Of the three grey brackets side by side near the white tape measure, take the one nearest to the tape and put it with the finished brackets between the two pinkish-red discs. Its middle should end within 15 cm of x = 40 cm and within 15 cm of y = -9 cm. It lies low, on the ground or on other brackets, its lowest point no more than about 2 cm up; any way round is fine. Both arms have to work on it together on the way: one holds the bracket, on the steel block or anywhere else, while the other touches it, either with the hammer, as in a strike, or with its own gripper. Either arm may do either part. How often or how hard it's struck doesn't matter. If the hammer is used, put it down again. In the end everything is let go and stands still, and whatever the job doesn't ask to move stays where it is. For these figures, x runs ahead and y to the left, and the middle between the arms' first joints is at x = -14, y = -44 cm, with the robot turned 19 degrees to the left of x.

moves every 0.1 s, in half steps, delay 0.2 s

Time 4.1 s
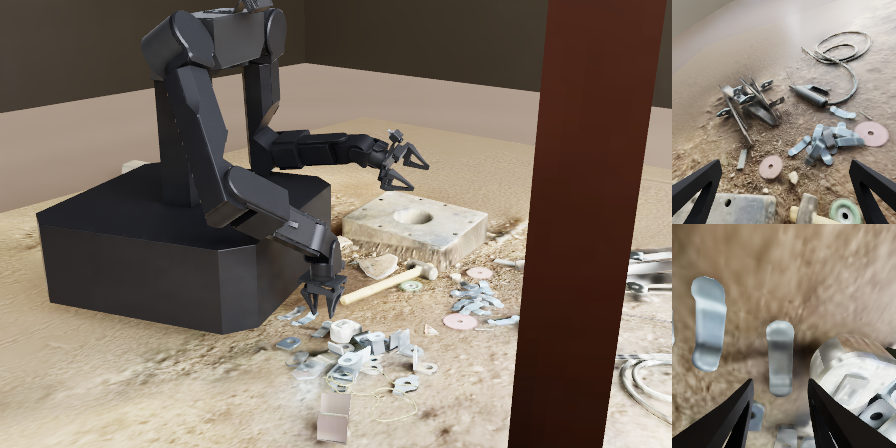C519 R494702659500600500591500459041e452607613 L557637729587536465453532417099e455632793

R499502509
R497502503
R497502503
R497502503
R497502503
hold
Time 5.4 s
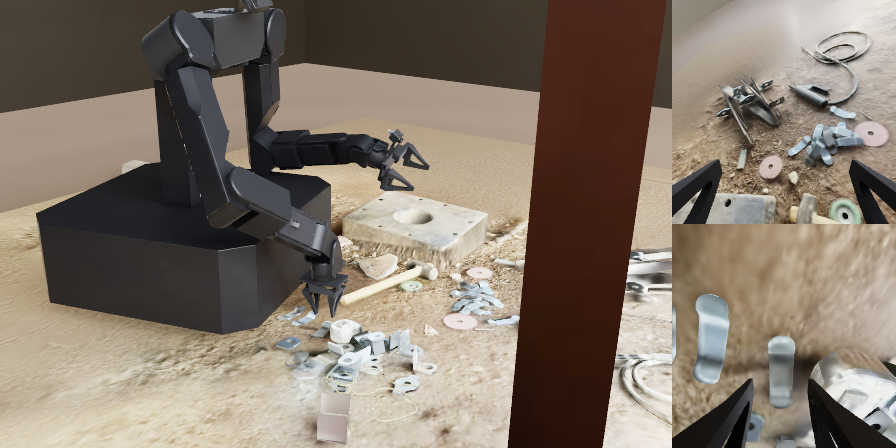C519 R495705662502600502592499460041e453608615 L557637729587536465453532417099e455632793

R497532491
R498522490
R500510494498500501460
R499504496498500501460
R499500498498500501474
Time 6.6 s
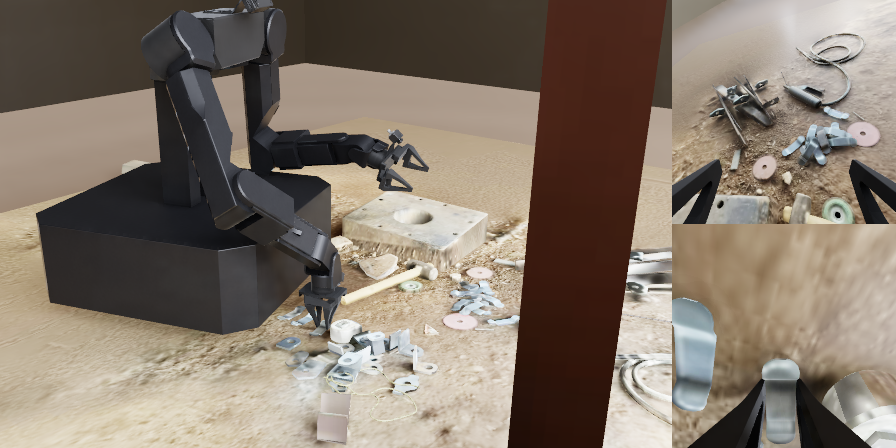C519 R492709663498600499592501461023e454609617 L556637726584537459449526418099e455631794

R550350507535508490490 L489484500481522513493
R566356518550514486490 L487482494480524514500
R565380515552516490490 L487484494480524514495
R557396509550516492490 L489486493478524515500
R559406504546516492490 L494492496480522514495
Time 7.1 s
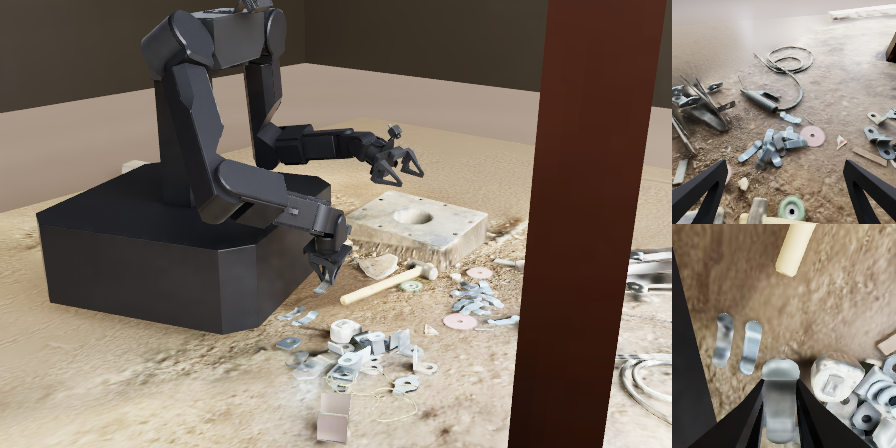C519 R499679670501594533588515456023e449601605 L549634721565536433428499430089e458628800

R558410502547518494490 L495498498480522516500
R560416501547518494490 L494500496481524518495
R561424497547518494490 L496500495481524518500
R561426497547520496490 L494500494481524518495
R562426501547520496490 L490506489481526518500
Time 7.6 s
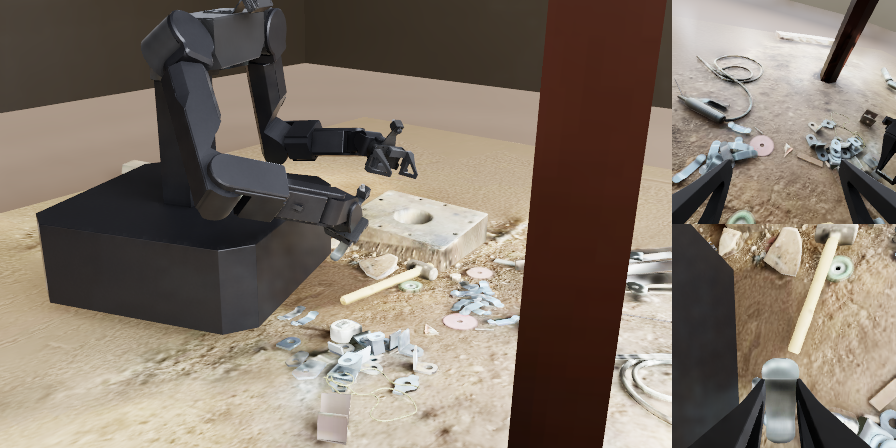C519 R510658678509568572584534457023e448598602 L544630717541526413416474452081e463625805

R562424512549518495490 L487506488482526519495
R561424520551516494490 L491508488482524519500
R558426524554516495490 L489506487481526518495
R556428520552518496490 L488508485480526520500
R552434519550516497490 L489508483482526519495
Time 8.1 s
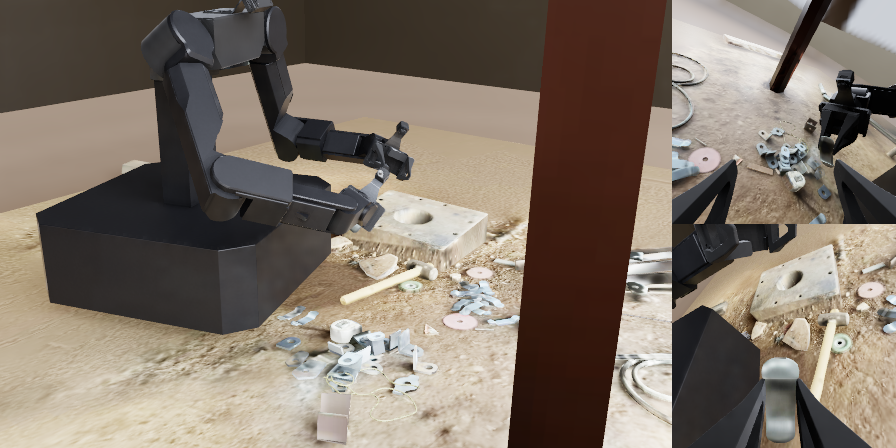C519 R524637682525524594579552466023e451601606 L537627712512506401414451487073e474622805

R549430523552516498490 L489508481482526519500
R549434518548516497490 L490508478483524519495
R542440517545512496490 L491508476487520517500
R534454511535510498490 L494506453493512511495
R528466507525510497490 L495502434498506505500
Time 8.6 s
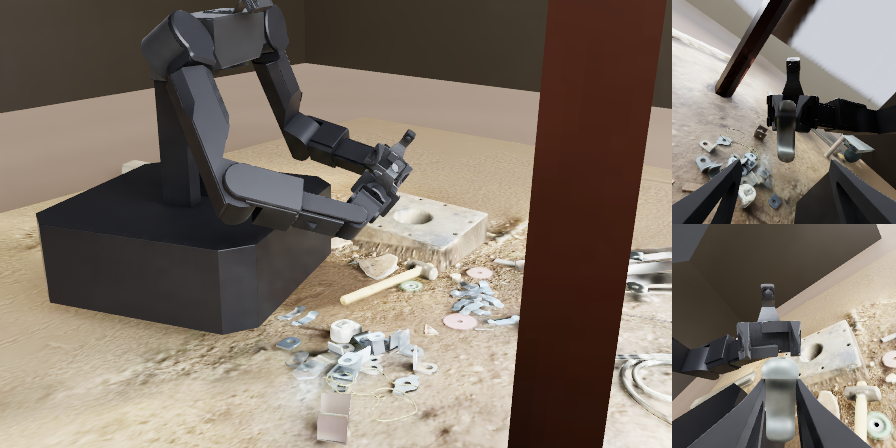C519 R535622688535484592577561482023e454606614 L533626706491489401422439514065e482622800

R516476496514506497490 L492492424496504501494
R508488493506504500490 L488492428498502501495
R505490492 L494492449498500501491
R504490494 L493488458496502499494
R504490492 L497488474
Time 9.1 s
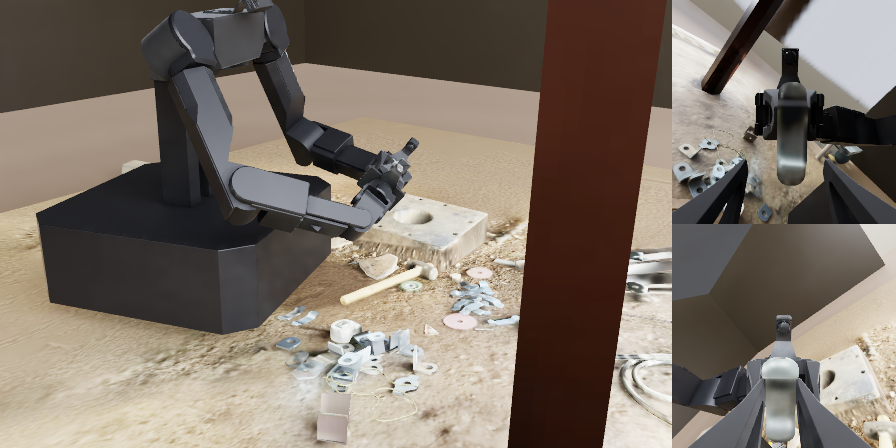C519 R537619689538477590576563484023e456608618 L532626694490489401424437515055e485624793

R504488494 L498490484
R504490494 L499496492
R501494497 L499496492
R501494497 L499496492
R499496498 L497496492
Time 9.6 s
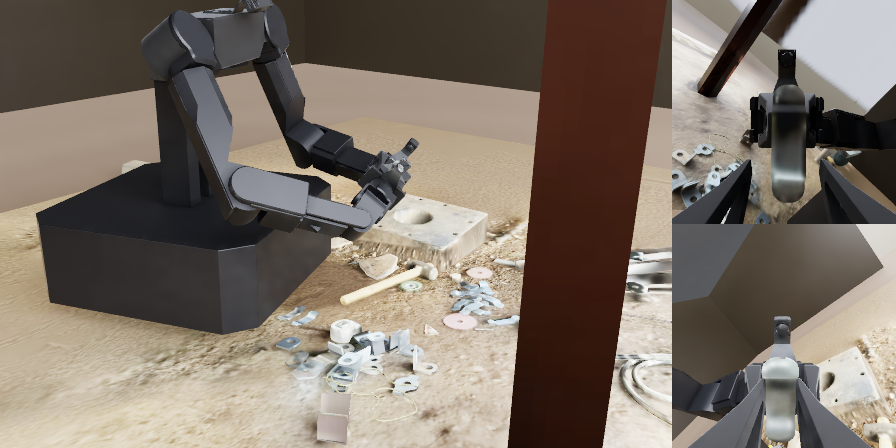C519 R537619689539476589576563484023e456609618 L532625691490488401424437516052e485625791

L498498494
hold
hold
hold
hold
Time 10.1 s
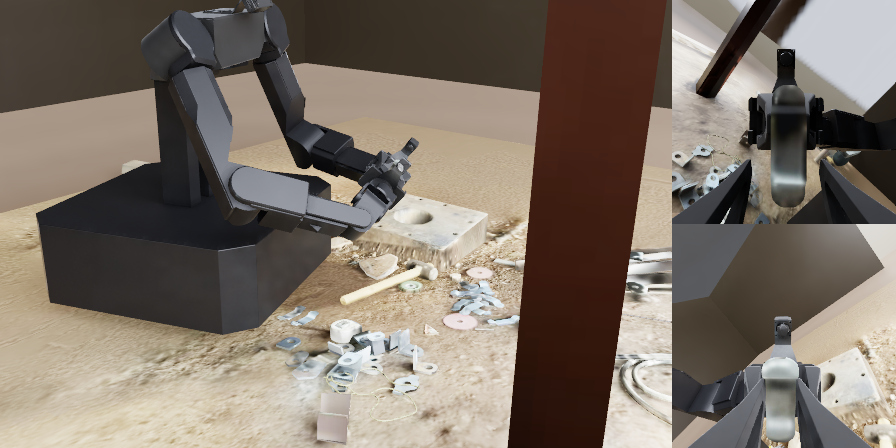C519 R537618689538475589576563484023e456609618 L532625690489487401424438516052e486625790

hold
L500500500500500500460
L500500500500500500460
L500500500500500500462
L500500500500500500477
L500500500502500499478
L500500500502500499478
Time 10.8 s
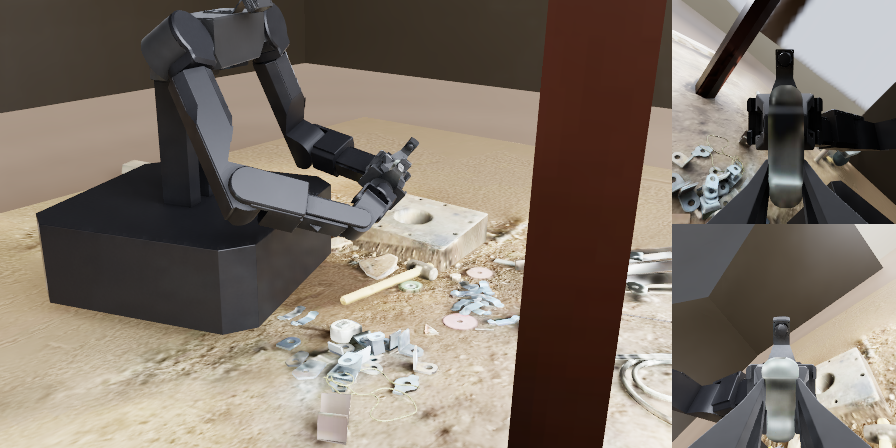C519 R538618689539476589576563484023e456609618 L532624690489487401423438517023e486625790

hold
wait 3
R499500503499498498528
R499500503499498498528
R501502502498500501524
R504506499499502503506
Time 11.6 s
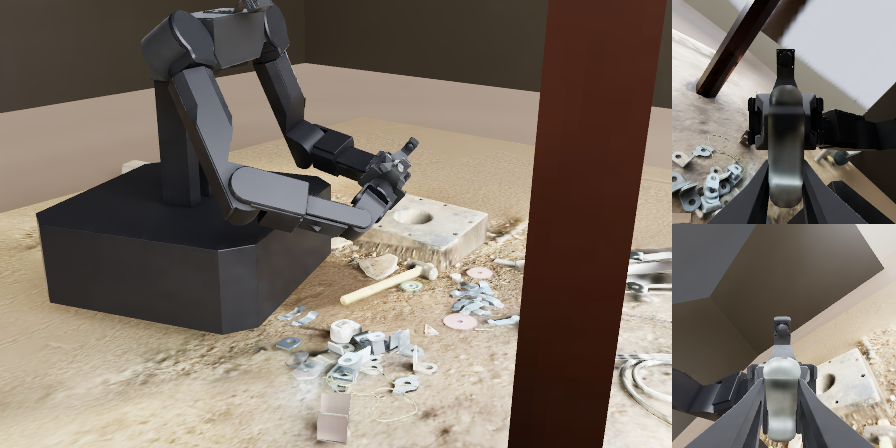C519 R537618689538475589577562485045e456609618 L532625690490488401424437516023e486625790

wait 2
R502504499
R495504485 L504504522
R489506470 L504508541
R481510449 L524542549522490501490
R479516431 L541576549542482499490
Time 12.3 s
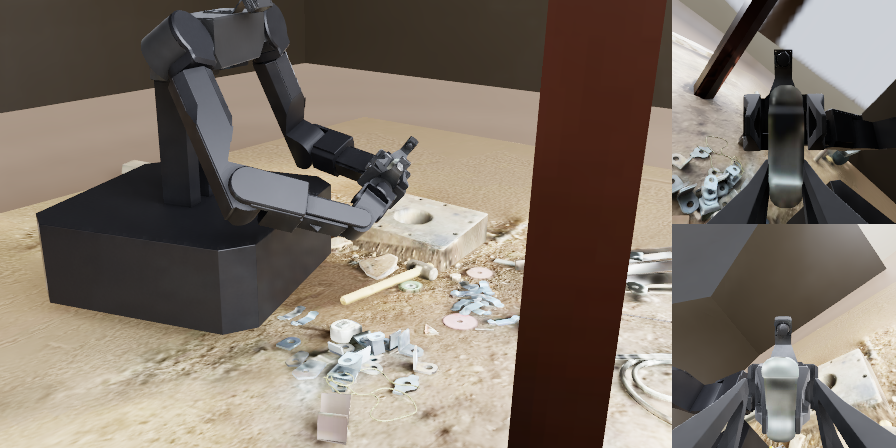C519 R536617687537474589578562486050e455608616 L532625692489489401423439515023e485624792

R478522427 L540584541549480495490
R475526432495502504500 L541578530550482492490
R476524439 L541568524547482494490
R479522442 L542568523549480493490
R485520454 L543568518549480493490
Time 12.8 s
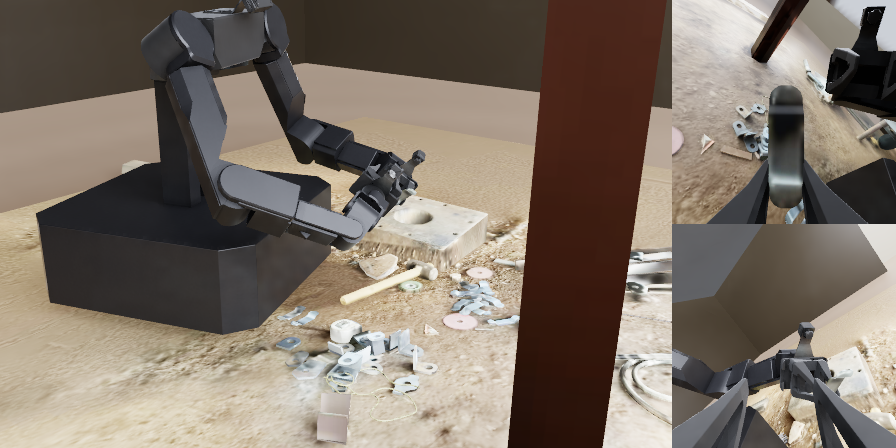C519 R530619674537474589578561486050e451605611 L542646698504531405421442478023e486622796

R489516464 L540566511547484494490
R494512477 L541566502547484494490
R497510486 L540570494547484494490
R499508492 L535584490545484496490
R499506492 L535598496548482497490
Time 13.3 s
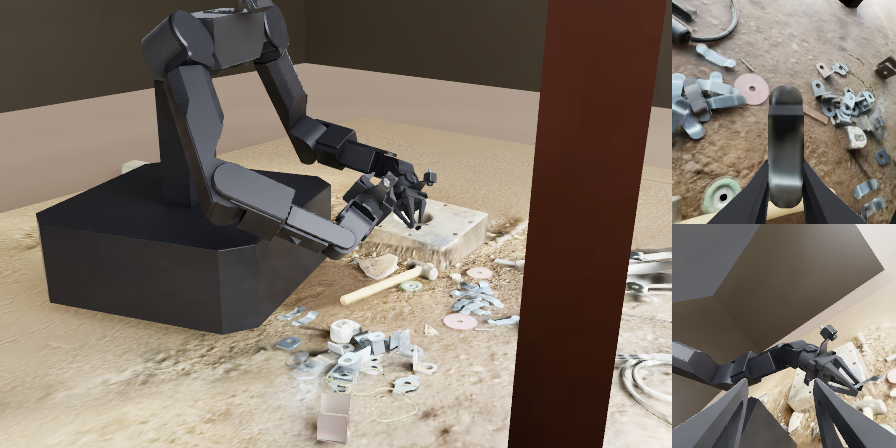C519 R528621668537475589577562485050e449604608 L554666705523570433425469441023e489622791

R499506492 L535612498547482500490
R499506492 L533622497545484501490
R499506492 L521626494531490504490
R500504494 L506624494515494507490
L499608509509496507490
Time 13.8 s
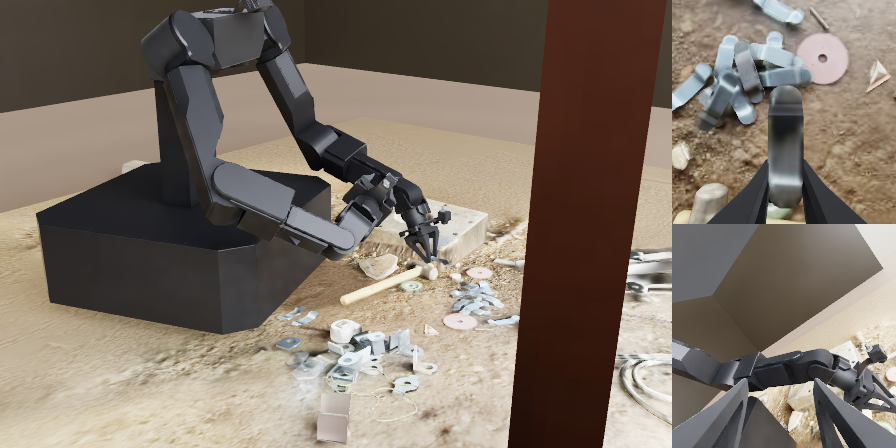C519 R528621667538475589577562485050e449604608 L565691703535587466434498425023e497622774

L494590513507496508490
L493562511506498506490
L491546505504498505490
Re493508505 L492524501503500503526
Re493508505 L490512502504500505526
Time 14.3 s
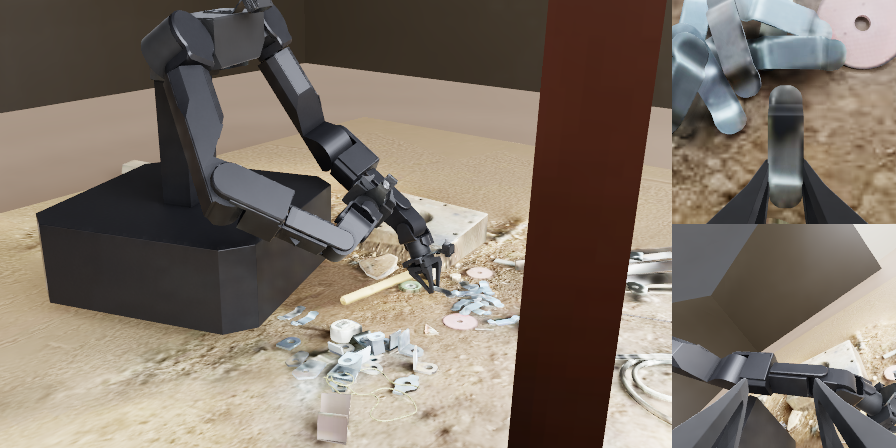C519 R528622667538476589577562484050e449604608 L566708704535589469435499424023e504619762

R504494499 L494502496501500502522
R500500506 L496500495
R498500507 L497500492
R498500505 L496502495
R499500504 L495502493
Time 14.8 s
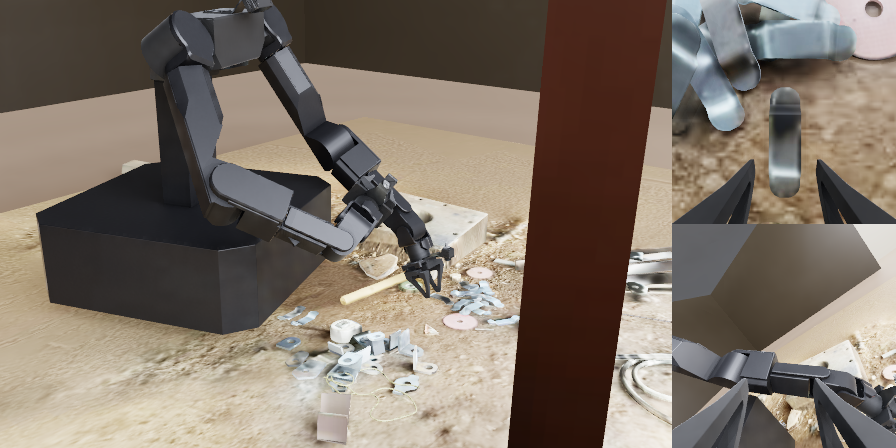C519 R528622666538476589577562484050e448604608 L565710705533590471435499424047e504618760

R501498504 L497500492
R501496504 L498500494
R501498504
R499498504
R499498504
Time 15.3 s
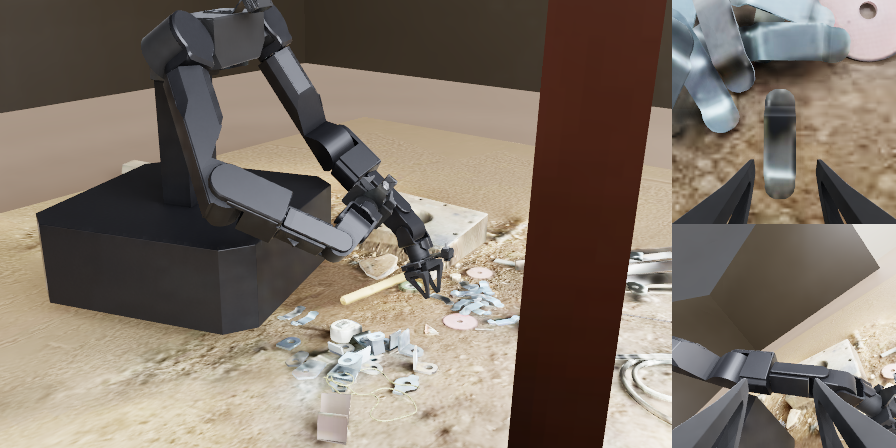C519 R528622666538477589576562484050e448604608 L565710704533590470435499424047e504618759

R499498504
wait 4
L499484498
L500468500
L498432501496502495500
L492418524
L485410540495500493500
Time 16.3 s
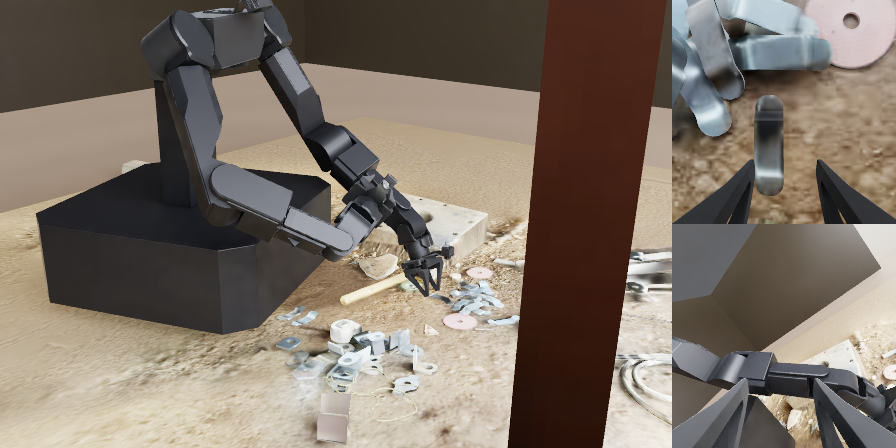C519 R528622666538476589577562484050e448604608 L563704701531591472434499424047e501620763

L480404533494500494500
L482416519494500494500
L485432518494500494500
L491462516
L496486518
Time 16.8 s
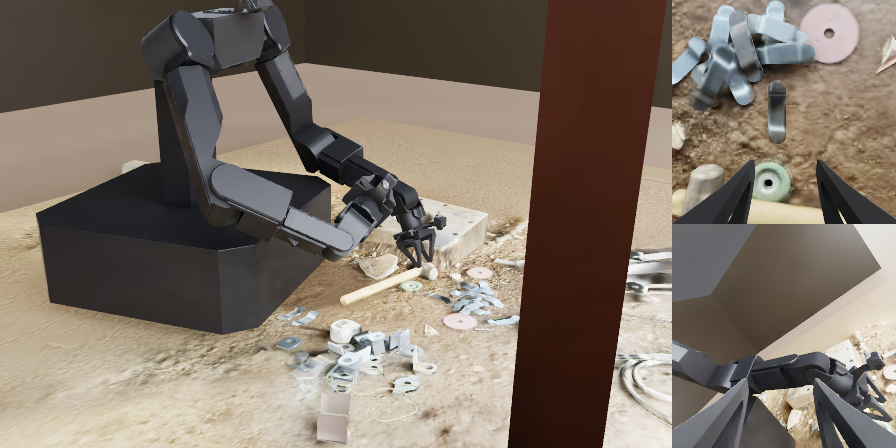C519 R528622666538476589577562484050e448604608 L559686707532590471435499424047e493624777

L499500520
L499502520
L499502520
L499502520
L497502516
L498500505
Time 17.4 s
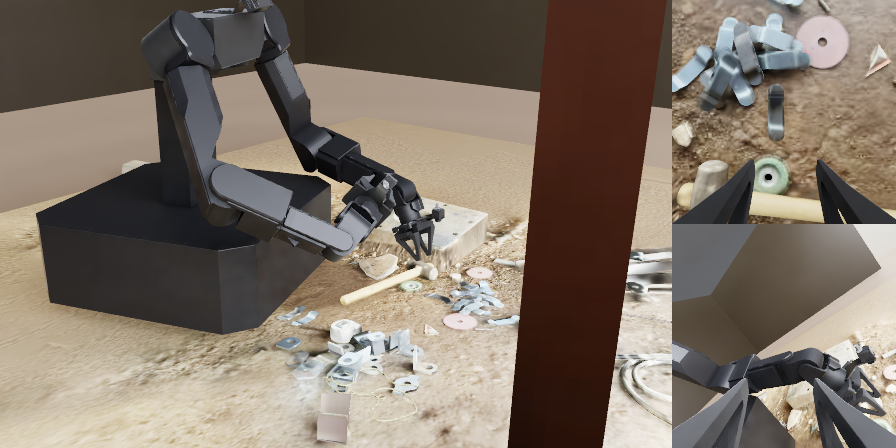C519 R528622666538476589577562484050e448604608 L559685709533590470435499424047e492625780

hold
hold
hold
hold
hold
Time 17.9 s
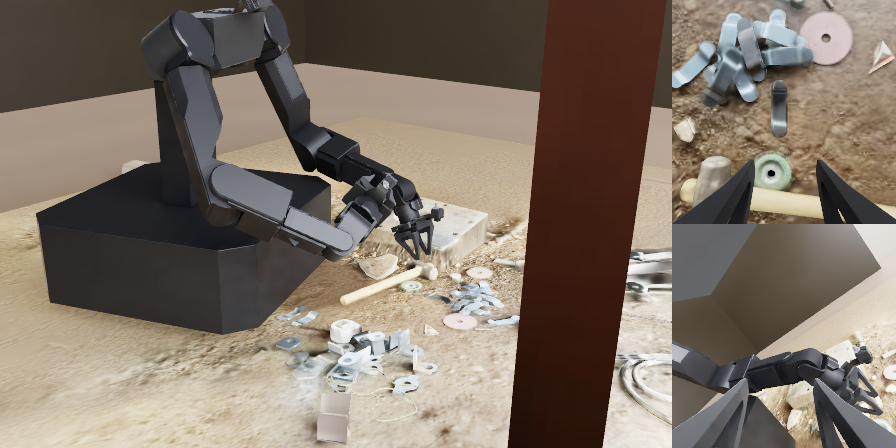C519 R528622666538476589577562484050e448604608 L558684709533589470435499424047e491625780

hold
hold
hold
hold
hold
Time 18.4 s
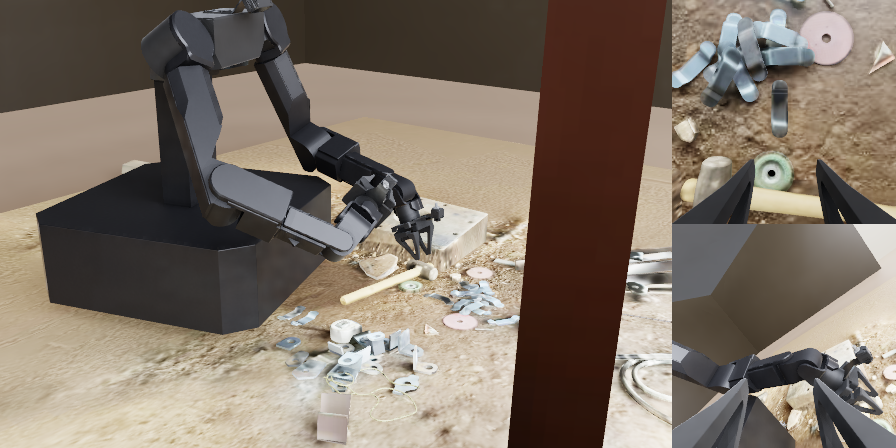C519 R528622666538476589577562484050e448604608 L558684709533589470435499424047e491625781

hold
hold
hold
hold
hold
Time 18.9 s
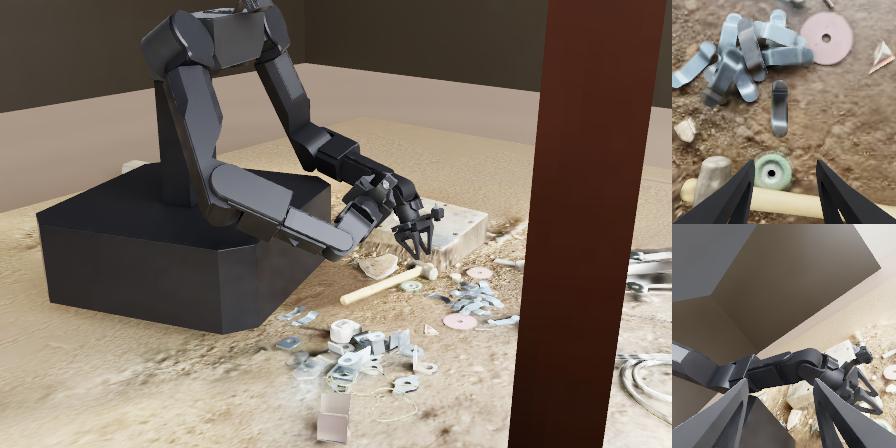C519 R528622666538476589577562484050e448604608 L558684709533589470435499424047e491625781

done
